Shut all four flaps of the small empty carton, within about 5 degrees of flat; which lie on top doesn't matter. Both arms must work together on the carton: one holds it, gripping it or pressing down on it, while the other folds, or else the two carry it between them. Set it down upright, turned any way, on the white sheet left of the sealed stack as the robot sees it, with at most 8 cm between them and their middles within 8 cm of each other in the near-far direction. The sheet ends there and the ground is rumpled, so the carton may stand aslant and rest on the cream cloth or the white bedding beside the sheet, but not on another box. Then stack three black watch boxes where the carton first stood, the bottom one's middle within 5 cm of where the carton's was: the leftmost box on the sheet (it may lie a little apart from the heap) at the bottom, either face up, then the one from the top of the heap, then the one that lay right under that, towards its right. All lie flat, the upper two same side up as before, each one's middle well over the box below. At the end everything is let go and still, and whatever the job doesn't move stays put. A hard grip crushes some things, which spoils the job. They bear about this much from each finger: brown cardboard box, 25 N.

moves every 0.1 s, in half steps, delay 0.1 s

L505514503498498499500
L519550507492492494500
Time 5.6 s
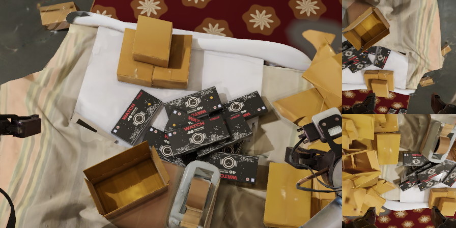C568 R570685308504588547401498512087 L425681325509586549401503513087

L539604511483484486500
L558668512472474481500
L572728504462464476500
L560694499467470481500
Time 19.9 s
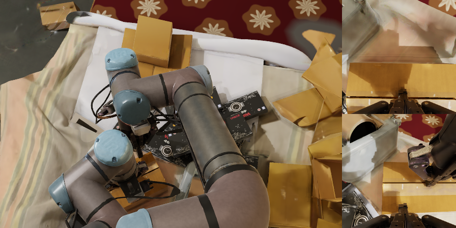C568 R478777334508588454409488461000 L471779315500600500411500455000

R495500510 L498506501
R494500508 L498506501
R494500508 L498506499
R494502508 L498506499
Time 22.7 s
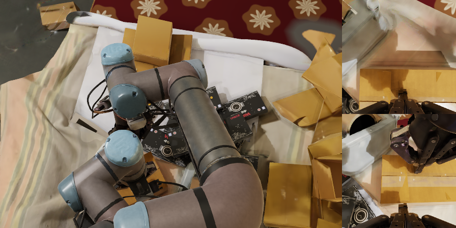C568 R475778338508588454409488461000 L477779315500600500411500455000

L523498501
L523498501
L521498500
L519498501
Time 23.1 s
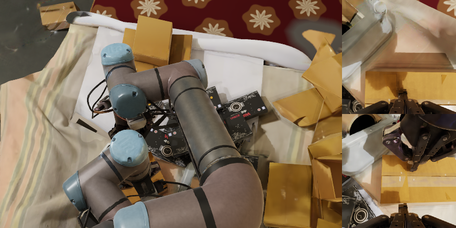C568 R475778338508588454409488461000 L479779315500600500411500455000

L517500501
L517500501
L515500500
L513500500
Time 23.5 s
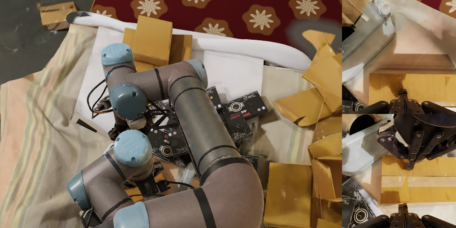C568 R475778338508588454409488461000 L481779315500600500411500455000

L511502501
L509504502
L509504502
L508506500
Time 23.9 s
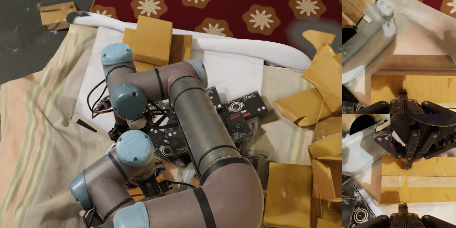C568 R475778338508588454409488461000 L482780315500600500411500455000

L506504500
L506504500
L504506501
L502506501
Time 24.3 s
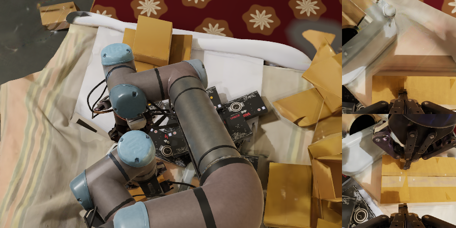C568 R475778338508588454409488461000 L482780315500600500411500455000

L502508499
L502508499
L500508500
L500506500
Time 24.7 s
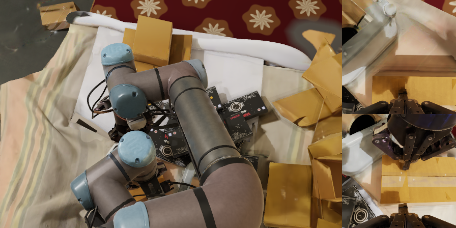C568 R475778338508588454409488461000 L483781315500600500411500455000

L500504500
hold
hold
hold
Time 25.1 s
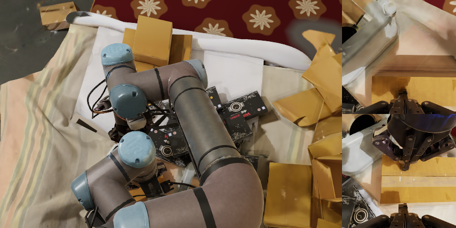C568 R475778338508588454409488461000 L483782315500600500411500455000

hold
R498502501502498499500 L499492490505500503524
R494504500507496496500 L499486482510500505524
R489506499510494493500 L496478474514500506524
R489504499510496493500 L497478476512500507523
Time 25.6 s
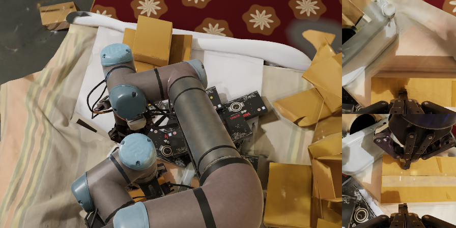C568 R475778338510589455409490460000 L482781314499600502411500455015

R489504499508496493500 L504484472510500505509
R492504500508496493500 L509490468505500503500
R492506500509496495500 L516494464
R492506500509496495500 L519496465
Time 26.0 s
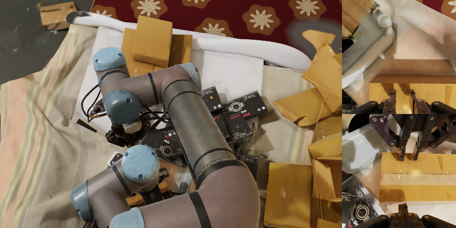C568 R474779338513590459409494458000 L483779310497600506411500455024

R492506500509496495500 L520500463
R492508500509496495500 L521502465
R494508500508496493500 L521504465
R494508500507496494500 L518504470
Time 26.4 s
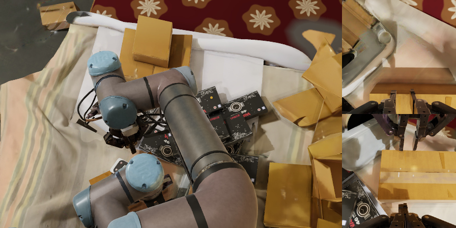C568 R473780338516591463410497456000 L485780306497600506411500455024

R496512499505498496500 L514510477
R498518499 L510514485
R499522496 L505518490
R499526496 L505520494
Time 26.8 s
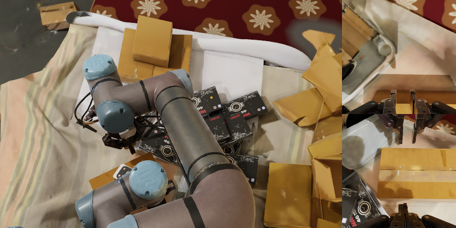C568 R473781338517592465411500455000 L487781303497600506411500455024

R499526496 L503520497
R501526496 L501518498
R501524496 L500518500
R501522496 L500518500
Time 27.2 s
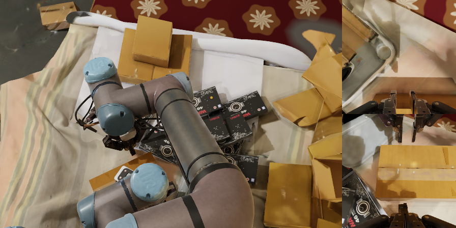C568 R473783338517592465411500455000 L487783303497600506411500455024

R501520496 L499516502
R501518496 L499516502
R501518496 L499514502
R501516496 L499512502
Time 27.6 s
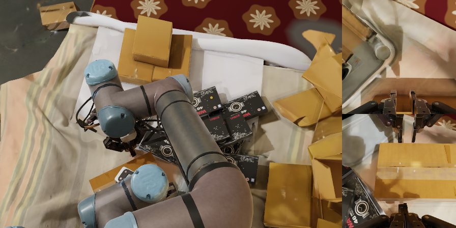C568 R473785338517592465411500455000 L487785303497600506411500455024

R501516496 L499510502
R501514496 L499510502
R501512498 L500508500
R503510495 L499506502
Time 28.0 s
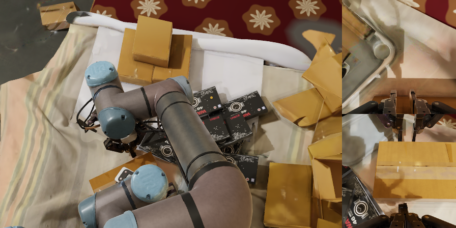C568 R473787337517592465411500455000 L487787303497600506411500455024

R503508495 L499504502
R504508493 L497504505
R504506493 L498502507
R502506493 L498502507
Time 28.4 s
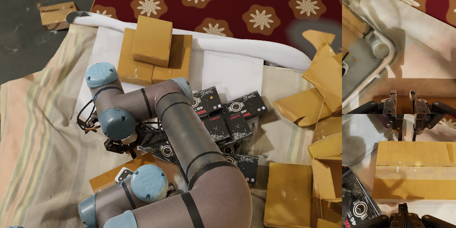C568 R473788337517592465411500455000 L487787303497600506411500455024

R502504493 L498500507
R503502495 L498500507
R504500493 L498498509
R504500493 L498498509
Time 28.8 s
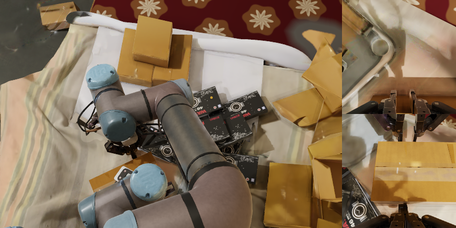C568 R473788336517592465411500455000 L486787304497600506411500455024

R504498493 L498498509
R505498494 L498498507
R503498497 L499498504
L499498504
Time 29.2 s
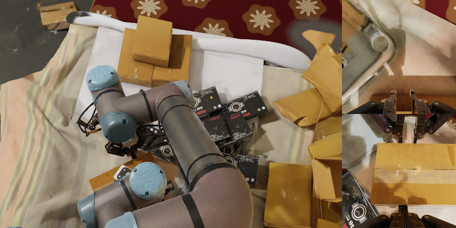C568 R474788335517592465411500455000 L486787304497600506411500455024

L501498504
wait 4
R503492497 L499490504
R503484495 L500482506
R499468511499508498500 L487466519502508499500
R497454526498516499500 L476452530502516499500
R492438552498530499500 L456436550502530499500
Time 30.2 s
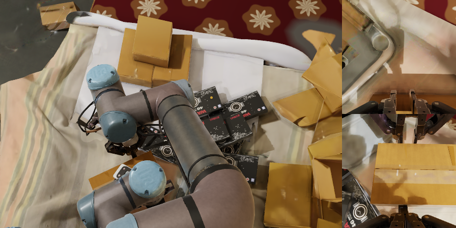C568 R474786336517592466410500456000 L486786305497600505410500456024

R488426572498542501500 L441424568502542499500
R486420586498550501500 L428414582502550499500
R484418592498556501500 L421408592502554499500
R482414595498558501500 L416406598502556499500
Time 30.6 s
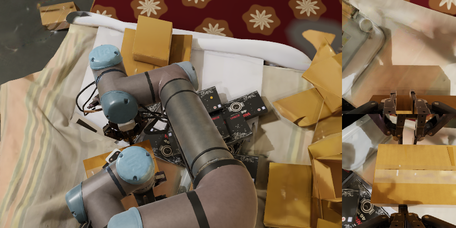C568 R472777344512592464405500470000 L479778312498600506404500470024

R482414595498558499500 L415404600502558499500
R482414593498560499500 L414404605502558499500
R482414593496560499500 L415402607502558499500
R481414591496560501500 L415402608502560499500
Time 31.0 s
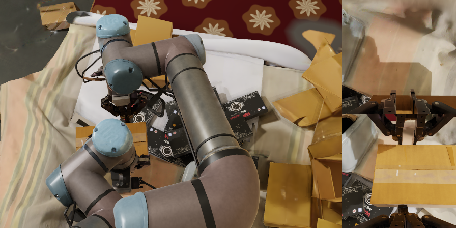C568 R470765358501593462400500497000 L468766325500600506400500497024

R480414589496560501500 L416402610502560499500
R484434565496544501500 L436424586502546499500
R487456541498530501500 L457446561502530499500
R492478521498518501500 L477468536502516499500
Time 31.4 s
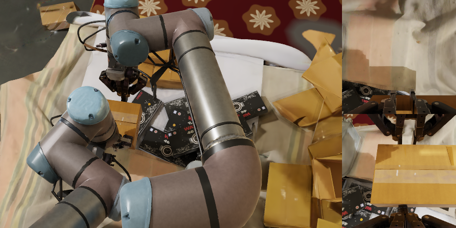C568 R468755368493592462402500519000 L459756336501600506402500519024

R496492507498508501500 L489482520502508499500
R496498501 L497488511
R497502497 L500492508
R499504496 L502494506
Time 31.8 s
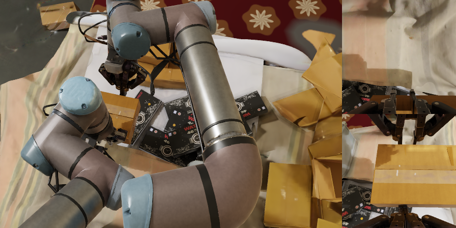C568 R468754370491592463403500523000 L457754338501600506403500523024

R498504494 L502494506
R498504494 L502494506
R498508501498508501500 L494500514502506499500
R496514507498514501500 L488504522502512499500
R495518512498520501500 L482508530502518499500
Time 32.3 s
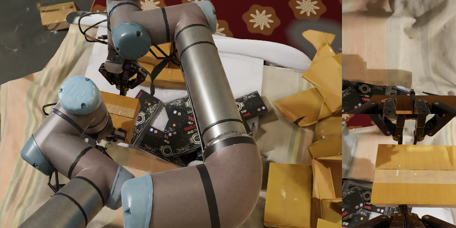C568 R468754370491592463403500523000 L457755338501600506403500523024

R496522516498522501500 L477512536502522499500
R496524516496522501500 L477512536502522499500
R494524516496524501500 L478512538501524498500
R494524516496524501500 L476512538501524498500
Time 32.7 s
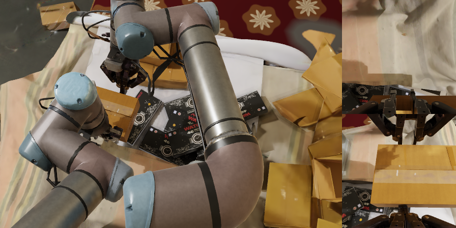C568 R467756373487592464406500533000 L454757342501600506405500533024

R494524516498524501500 L476514540501524498500
R495524518498524501500 L477514542502526499500
R494524516498524501500 L478514540502524499500
R494524516498524501500 L478514540502524499500
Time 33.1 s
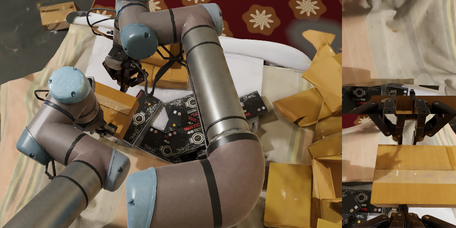C568 R467758375484592465409500541000 L451759345502600505409500541024

R494524514498524501500 L478512540502524499500
R492524515498524501500 L477514542502524499500
R492524515498526501500 L477514542502526499500
R492524515498524501500 L479514542501524498500
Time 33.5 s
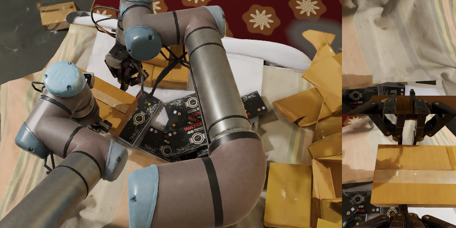C568 R467760378480592467414500551000 L447761350503600505414500551024

R492524515496524501500 L479514542501524498500
R492524515496524501500 L481514541501524498500
R491524513496524501500 L479514542501524498500
R491524513498526501500 L480514544502526499500
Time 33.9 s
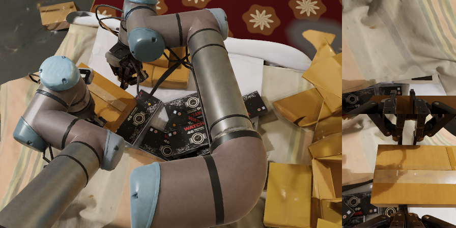C568 R466763380477592469420500559000 L444764354504600504420500559024

R491524513498524501500 L481512541502524499500
R491524513498524501500 L481514543502524499500
R489524514498524501500 L481514543502524499500
R489524514498524501500 L481514543501524498500
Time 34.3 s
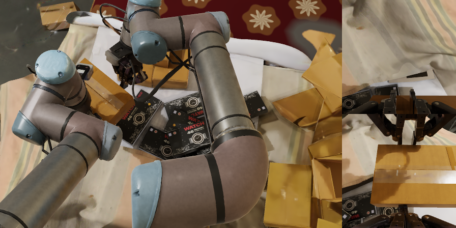C568 R466765382474592472426500567000 L441766359504600504426500567024

R489524514499526502500 L482514545501526498500
R489524512499524502500 L481514543501524498500
R489524512499524502500 L484514544501526498500
R489524512498524501500 L484514544502524499500
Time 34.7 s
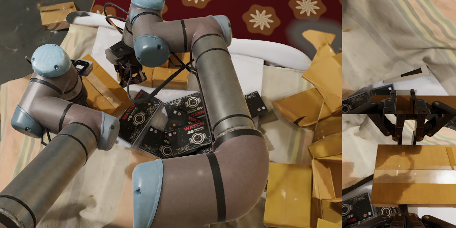C568 R465767384471592475433500575000 L438768364505600503433500574024

R489524512498524501500 L484514544502526499500
R487524512498526501500 L484514544502526499500
R487524512498524501500 L484514544501524498500
R486524510499524502500 L486514544501524498500
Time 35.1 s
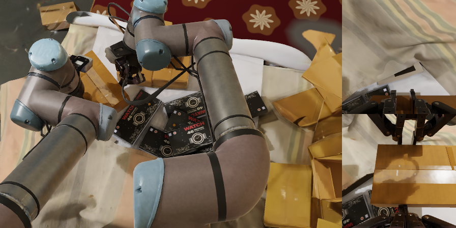C568 R465769386469592477440500580000 L436770368505600503440500580024

R486524510499524502500 L486514544501524498500
R486524510499524502500 L486514544501526498500
R484524511499526502500 L486514546501526498500
R484524511499524502500 L486514544501526498500
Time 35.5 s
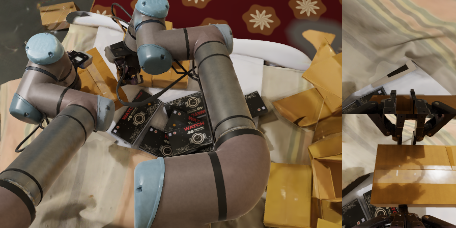C568 R464772388467592481449500586000 L433772372505600503449501586024

R484524511498524501500 L488514545501524498500
R484524511498524501500 L488514543502524499500
R484524511498524501500 L488516545502524499500
R483524511499524502500 L488516545502526499500
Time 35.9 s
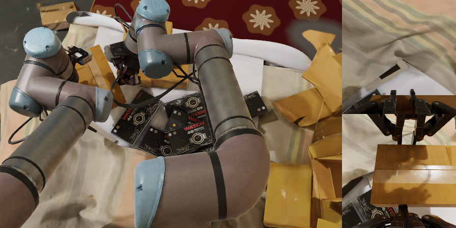C568 R463774390465592484458500591000 L431774377506600502458500591024

R482524509499524502500 L488516543501524498500
R482524509499524502500 L488516543501526498500
R480524510499524502500 L490516543499526498500
R480524510499524502500 L490516543499526498500
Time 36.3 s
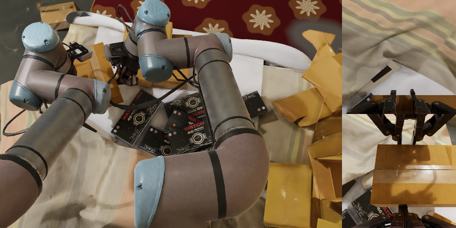C568 R462777392463592488469500595000 L428777383506600502468500595024

R480524510498524501500 L490516545499526498500
R479524508498524501500 L492516542499524498500
R479522508498524501500 L492516542499524498500
R478522509499524502500 L492516542502524499500
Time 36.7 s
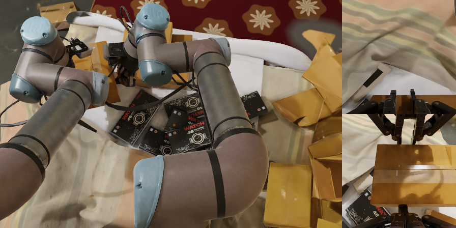C568 R460779393463592492478500598000 L427779387506600501477500597024

R478522509499524502500 L492516544502526499500
R478524511499524502500 L492516544502526499500
R478522509499522502500 L492514542499524498500
R475522514499520502500 L492516542499522498500
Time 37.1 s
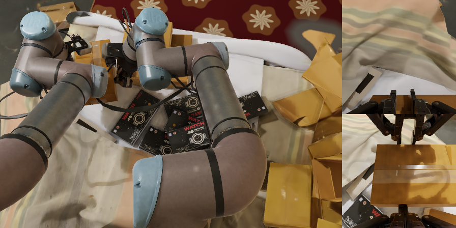C568 R459781395462592496489500599000 L425781393506600501488500599024

R473522516501518502500 L491516540499518498500
R474524518501516502500 L492518542499516498500
R473524521500514500500 L492518542499516498500
R473522522500514500500 L492518542499516498500
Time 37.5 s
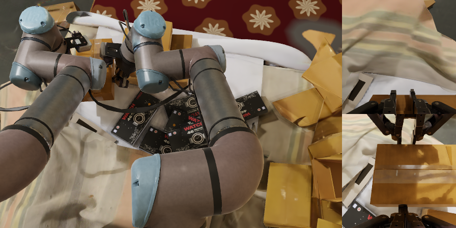C568 R457784397461592499496500600000 L423783397506600500495500600024

R477518519498510501500 L494514535499512498500
R475518520499510502500 L494514535499512498500
R475520522499508502500 L494514535499510498500
R473520522501510502500 L492516538499510498500
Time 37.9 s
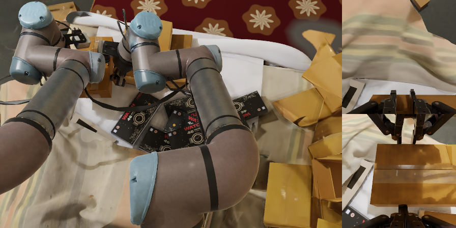C568 R455786400462592500502500600000 L421786402506600499501500600024

R472522525501510502500 L491518540501512498500
R470522526501510502500 L491518540501512498500
R475518522500508500500 L493516533501510498500
R477524519500508500500 L495518533499510498500
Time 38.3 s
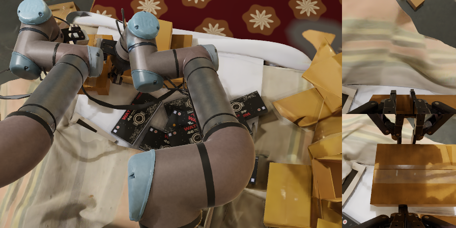C568 R453788403461592502507500600000 L419788407506600500505500600024

R478530519500508500500 L496520530499510498500
R478536519501508502500 L498524530499510498500
R481532514 L501520525499508498500
R486534510 L505520517
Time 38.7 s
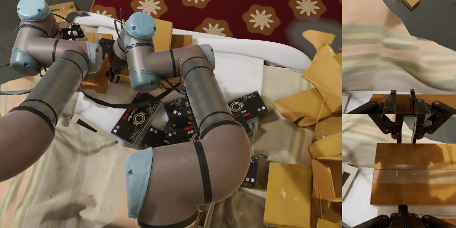C568 R451792405462592504510500599000 L417791411506600499509500600024

R489538505 L509520510
R490542503 L512520507
R492544502 L514520504
R494546500 L515522502
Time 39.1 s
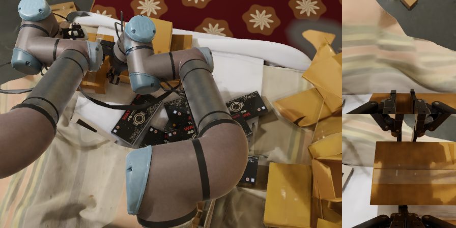C568 R451796406462592504511500599000 L417793412506600499510500599024

R496546499 L517520501
R496542499 L517520501
R495538497 L516518499
R493534498 L516518497
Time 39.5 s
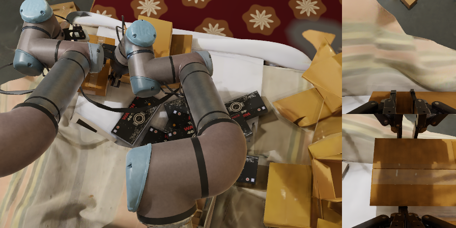C568 R451801407462592505511500599000 L418795412506600499510500599024

R491530498 L514516498
R491522498 L514514498
R491514498 L512510499
R495506497 L506506498
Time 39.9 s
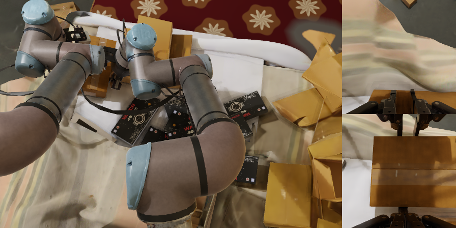C568 R451804406462592504511500599000 L418797412507600499510500599024

R501502498 L500502500
R505500496 L496500499
R510498497 L492500500
R514474492 L490476501
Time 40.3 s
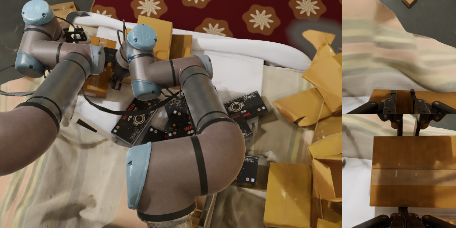C568 R451805406461592504511500599000 L418797412507600499511500599024

R520448490 L488452501
R523428485 L488428503
R524414482 L491408505
R537408470500500500514 L508402493501490502507
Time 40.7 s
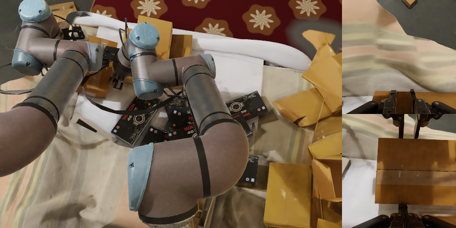C568 R453800405461592504511500599000 L417793412507600499511501599024

R548404459500500500510 L525400480501480502507
R567404443500500500525 L551400462501468504518
R582406430500500500525 L572402447501458504518
R592408423498500501530 L584402438501450504523
